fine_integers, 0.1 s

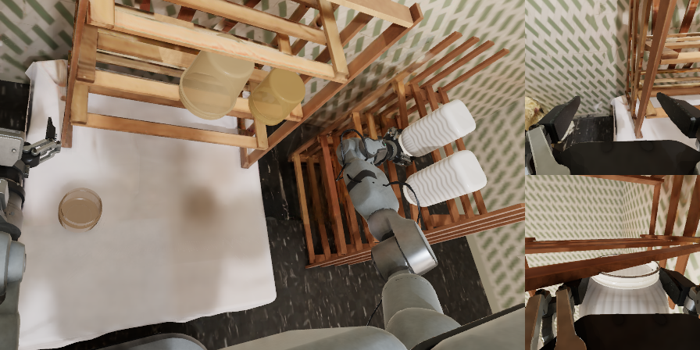R 518 -859 282, 21 -98 -6, 98 21 1, 85. L 537 223 305, 95 -11 -29, -12 -99 -1, 100. Camera 138 192 1028, 30 -51 -81, -19 -86 47
51806,-85855,28162,10928,13432,-10251,8464,53680,22316,30467,24639,-1548,18369,10037

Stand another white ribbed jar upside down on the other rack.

51711,-85837,27966,10931,13486,-10296,4404,53680,22316,30467,24639,-1548,18369,10040
